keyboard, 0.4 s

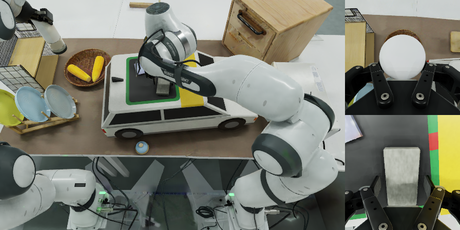R -50 720 546, 0 100 -1, 100 0 -8, 71. L -508 529 695, -2 82 57, 100 0 4, 62. Camera 979, -1 88 48, 100 2 0

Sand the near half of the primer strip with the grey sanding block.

R> x42 L> x40
